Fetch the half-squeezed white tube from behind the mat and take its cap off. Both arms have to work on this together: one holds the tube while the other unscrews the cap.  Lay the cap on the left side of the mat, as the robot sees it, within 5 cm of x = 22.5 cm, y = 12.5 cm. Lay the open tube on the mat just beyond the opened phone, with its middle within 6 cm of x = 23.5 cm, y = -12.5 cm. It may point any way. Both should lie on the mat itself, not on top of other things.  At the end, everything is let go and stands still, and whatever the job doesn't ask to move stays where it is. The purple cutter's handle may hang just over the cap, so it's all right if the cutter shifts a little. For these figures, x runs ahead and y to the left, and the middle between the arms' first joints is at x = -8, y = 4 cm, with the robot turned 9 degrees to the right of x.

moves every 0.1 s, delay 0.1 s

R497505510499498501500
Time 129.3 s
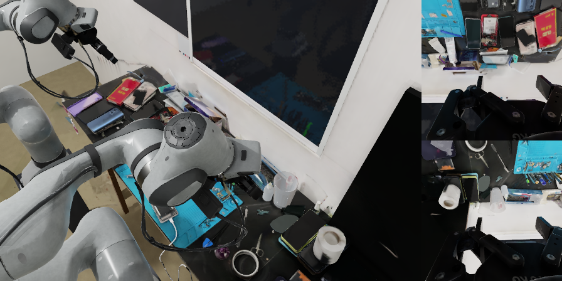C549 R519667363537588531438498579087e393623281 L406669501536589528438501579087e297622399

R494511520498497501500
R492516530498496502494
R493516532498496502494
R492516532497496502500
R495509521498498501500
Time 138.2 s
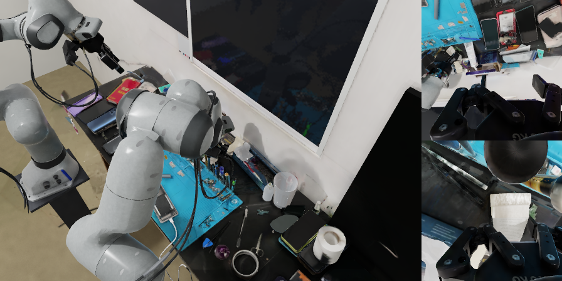C549 R500763458505599509410500544056e472620370 L415677495549586511463509592076e292620411

R498475500 L522519489496517494500
R493463502503495501490 L522518489496517494493
R490462501505490501490 L521518489496517494500
R494476498504493501490 L514510494498511496500
R491479499505491501490 L514511494498511496496
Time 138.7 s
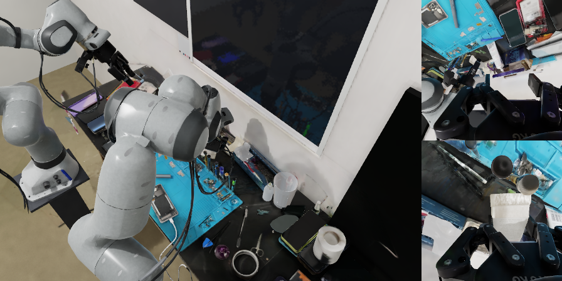C549 R499749457503599514407498536056e470613362 L426687489557581490493518598066e291615431

R484476502508485501490 L517514491497515495495
R478471500510483501490 L523520488495518494492
R475474496509484500490 L525519490496518494500
R470483498510484501490 L522518490496517494493
R469485496510483501490 L521518490496517494500
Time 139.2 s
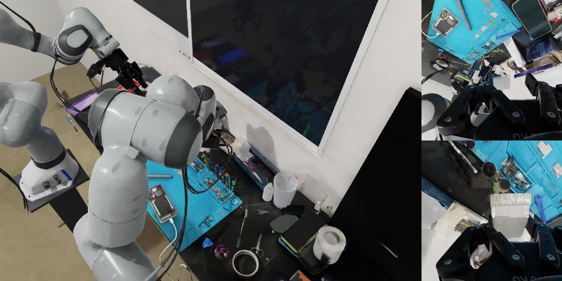C549 R489738458497596527401495509056e467606352 L435695483558575468523522595056e297613452

R471489489510483501490 L521518488496517494493
R471491487509484500490 L521518487496518494500
R472495482510484500490 L519518485496518494492
R473497480510484500490 L518519485496517494500
R476499477510483501490 L516519483496517494492
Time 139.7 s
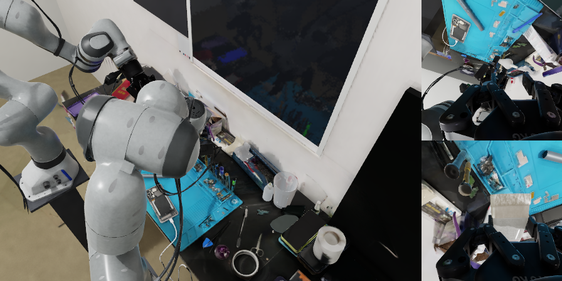C549 R473735452486590541403495478056e467603343 L445705475552566445555523580046e309614474

R478501478510484501490 L514518483496517495495
R488500487506491501490 L509509491497510497500
R492500492504495500490 L508508492498508497500
R492498496502494499490 L505509489498509496500
R492499494503495500490 L508512486497510497500
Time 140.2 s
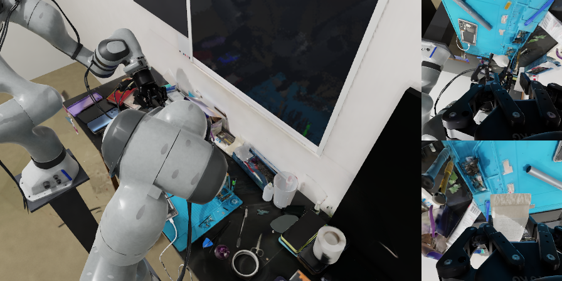C549 R465735444477585547409498458056e478605334 L450712468542559431573522564040e320618487

R498500494502497500490 L508507493499507498500
R499499498 L504505496500503500492
L501505495500500500492
L502506493500500500494
L504505494
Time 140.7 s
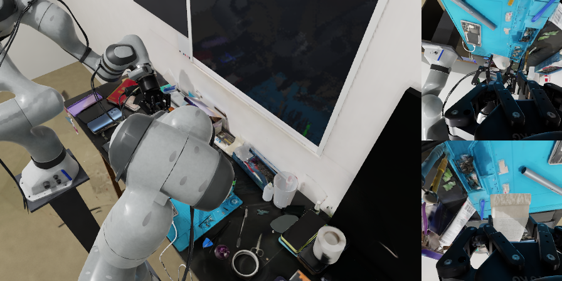C549 R463735442475584548411499455055e481606332 L452715464538557427579522558031e325621493

L504504495
L504504495
L504504495
L502503497
hold
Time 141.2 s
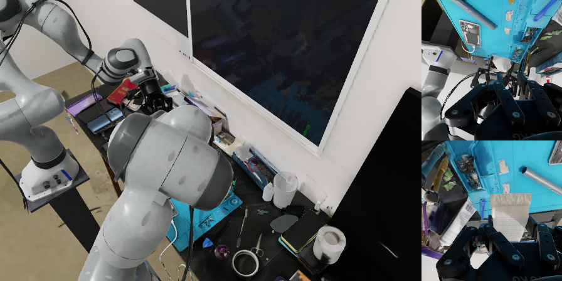C549 R464735443475584548411499455055e481605332 L454717461538557427579522558031e327622494

hold
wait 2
L503503495
L505507490501500501500
L509513483502500501500
L510515482
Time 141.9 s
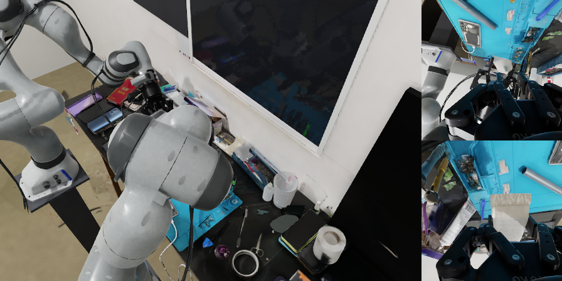C549 R464735442475584548411499455055e481605332 L455719458537558427579521558031e329622495

L508514485
L506510489
L505507492
L504506493
L503504496
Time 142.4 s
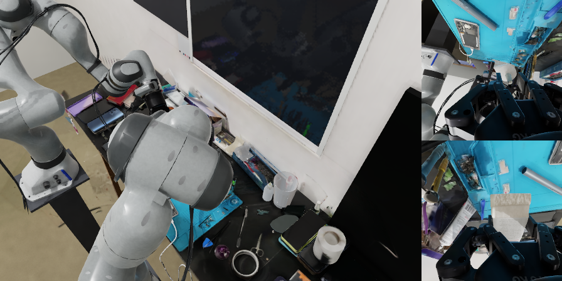C549 R464735442475584548411499455055e481605332 L459725451537559428578521558031e335624498

L502502498
L501501499
L502501499
L502501499501500500468
L501501500501500500468
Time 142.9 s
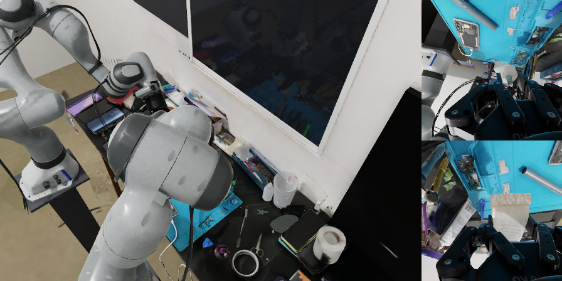C549 R464735442475584548411499455055e481605332 L459726450537559428578521558030e336624498

L500501500500500500471
L500500500500500500481
L500500501500500500487
L500500501500500500487
L500500501500500500487
hold
L500500501493487515490
L500500501485475530490
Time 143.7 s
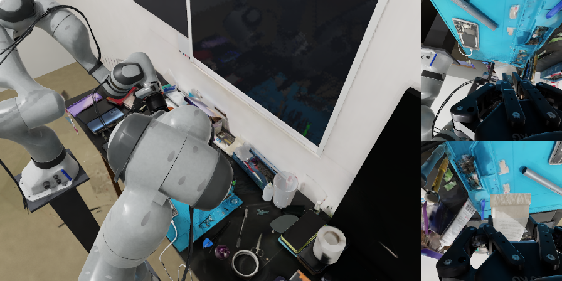C549 R464735443475584548411499455055e481605332 L459726450538559428575526561013e337623498

L500501500484473534490
L501500500484473534490
L501500501483473533490
L500500501483473533490
L500500501483472534490
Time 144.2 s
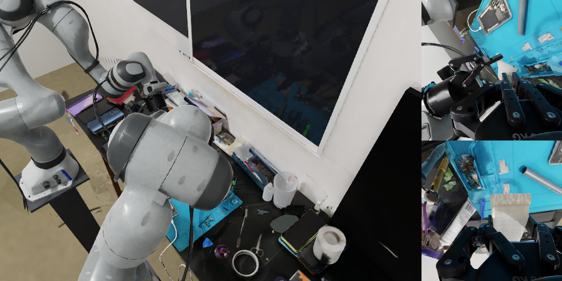C549 R464735443475584548411499455055e481605332 L459726450538559428507575565013e343614489

L501500501483472534490
L501501500484473534490
L501501500483473534490
L500500500483473534490
L500500500483473533490
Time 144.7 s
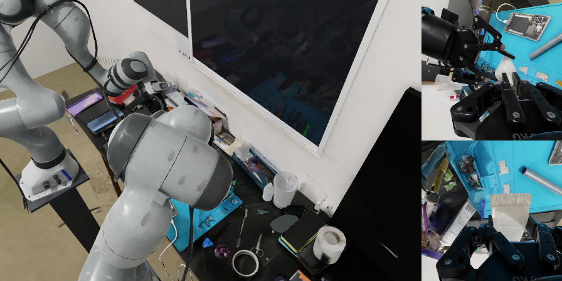C549 R464735442475584548411499455055e481605332 L459726451537559429431570522013e350607479

L500500500483472534490
L500501500483473534490
L500501500483473534490
L500500500483473534490
L499499502491485519490
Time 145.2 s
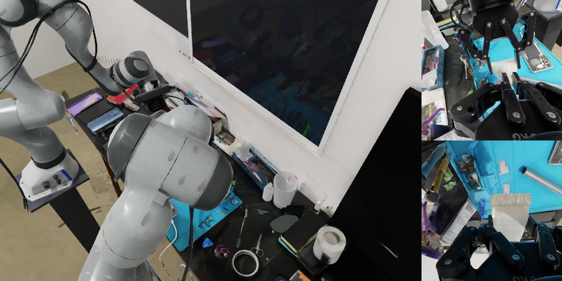C549 R464735442475584548411499455055e481605332 L459726451537559428408511462013e355603470

L498497503499497504490
L498496504
L497496505
L498498502
hold
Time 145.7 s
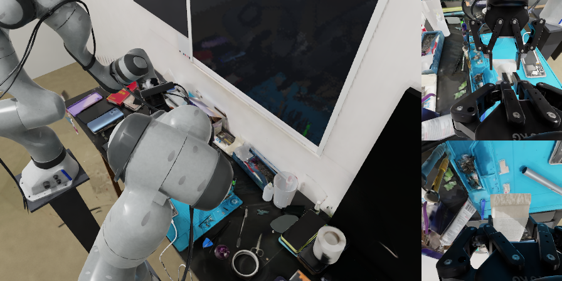C549 R464735443475584548411499455055e481605332 L458724453537559429411501454013e356601466

hold
hold
L498497504
L496493508
L493488514
L492486516
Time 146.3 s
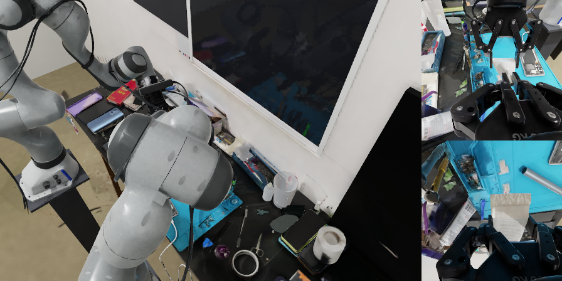C549 R463735442475584548411499455055e480605332 L457722455537560429411501454013e356600463

R505504493498501498490 L481498505
R508507486496501497490 L473512495
R507508484495501497490 L473518490
R507507480493501496490 L479518489
R511509473491501495490 L481520488499500500490
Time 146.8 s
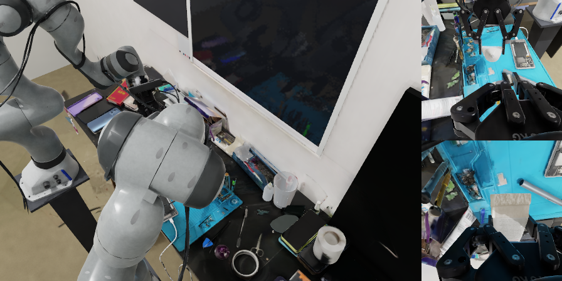C549 R466738437478587543410499455055e475603332 L447725457537560429411501454013e356598456

R513511466489502494490 L478525483e491504520
R511509468490502494490 L479524484e487506527
R511509468490502494490 L479523486498500499490
R512509468490502494490 L477524485
R510515472490501495490 L481528486
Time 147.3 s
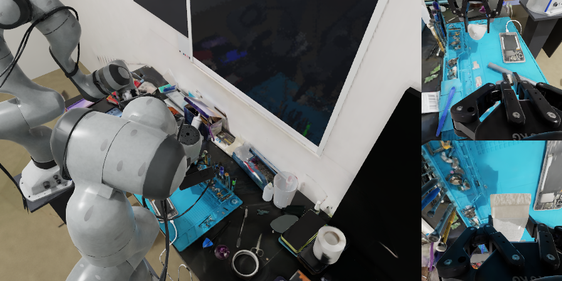C549 R471743421488596527409501458055e459598332 L436737450538558428411500454013e352601465

R509521475490501495490 L484530489
R508523481491501494490 L488528490
R505514490495501495490 L492518494
R502513497 L496515497
R502515499 L499516498
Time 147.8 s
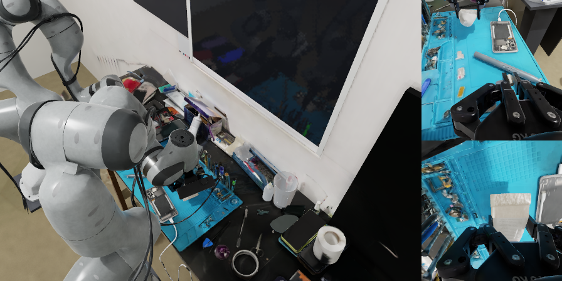C549 R475752410497599514409503459055e442598343 L429750445538558428411500454013e349608481

R504517499 L500518497
R500513501499500500490 L500514498
R499510501 L499510499
R501508500 L500508498
R502507500 L500508498
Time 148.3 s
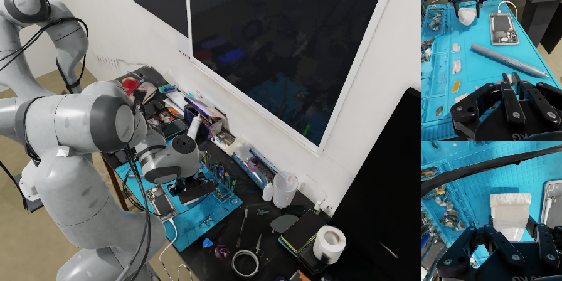C549 R475758409496599513409502459055e435603353 L428756445538558428411500454013e350615489

R501507500 L500508498
R501507500 L499508499
R501508500 L500507498
R501505501 L500504498
R500502501 L500502498
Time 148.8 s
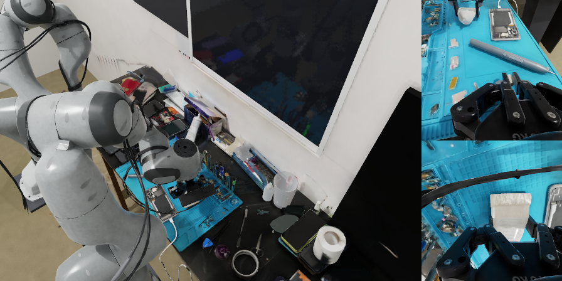C549 R475762409496599513409502459055e433605357 L428760445538558428411500454013e351618493

hold
hold
hold
hold
hold
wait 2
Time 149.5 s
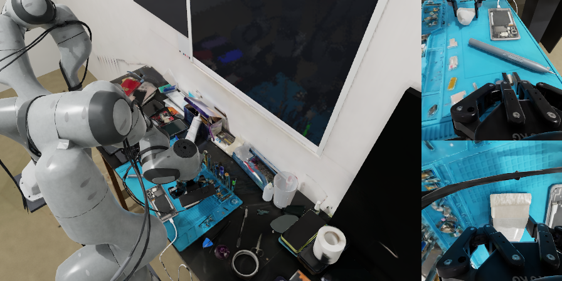C549 R475762409496599513409502459055e432605358 L428760445537558428411500454013e351619494

hold
R500500500500500499516 L500499500499500499521
R500499500500500499516 L500499500499500499521
R501499500500500499516 L500500501500500500520
R501500499499501500511 L500500500500500500512
R501499500 L500499500
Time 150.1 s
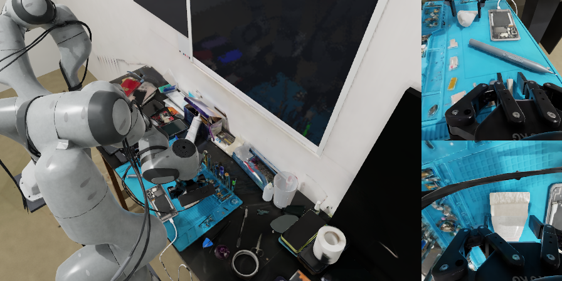C549 R475762409497599513409502459070e432605357 L428760445538557427411500454032e351619494

R500498500 L500498500
R500489501 L498490504
R501481501 L495482508
R501466501 L489471518
R503459500 L486466523
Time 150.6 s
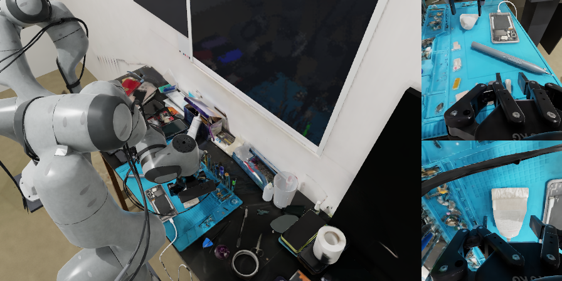C549 R476756410497599513409503459072e433602352 L427755447538557427411500454033e350614488

R501453501e465490453 L483466529
R502445502e427501459 L482470530
R501439507e420505459 L486478524
R498435512503500501500e429506455 L490483518
R496446511504499502500e452504461 L496492507
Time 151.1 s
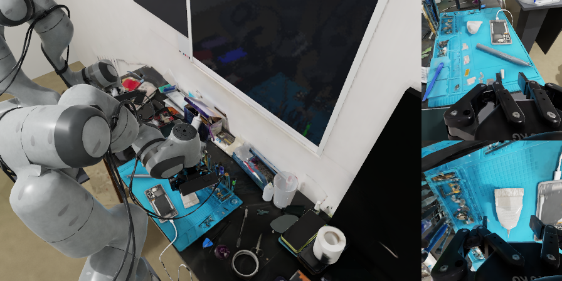C549 R478745409498600509408502460072e426600341 L420741461538557427411500454033e349601467

R494466508504499502500e473503474 L499497502
R497491501
R503506496
R503500501
R500498502
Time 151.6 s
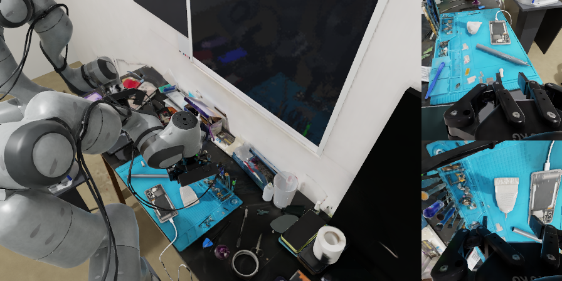C549 R477734411496599513409502459072e415601333 L419740462537557427411500454033e350600464

hold
hold
hold
hold
hold
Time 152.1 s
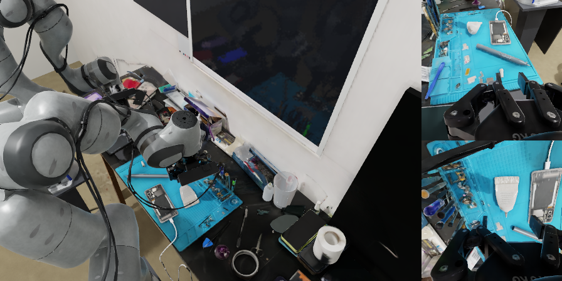C549 R477734411496599513409502459072e415601332 L419740462538557427411500454033e350600465

hold
hold
hold
hold
hold
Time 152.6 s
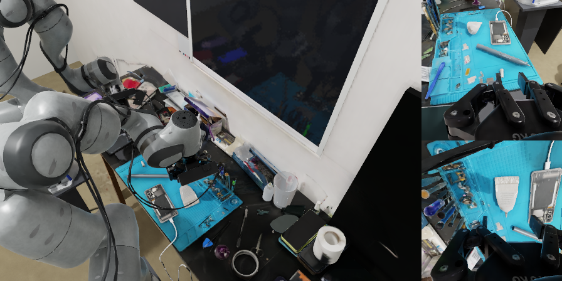C549 R477734411497599513409502459072e415601332 L419740462538557427411500454033e350600465

hold
hold
hold
hold
hold
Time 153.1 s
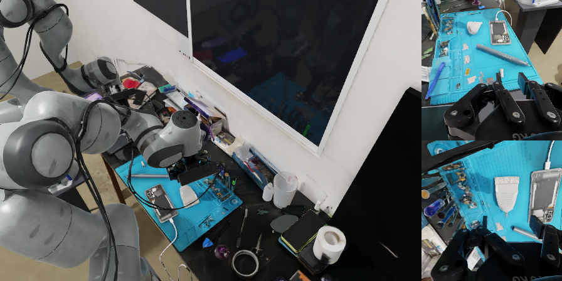C549 R477734411497599513409502459072e415601332 L419740462538557427411500454033e350600465

done
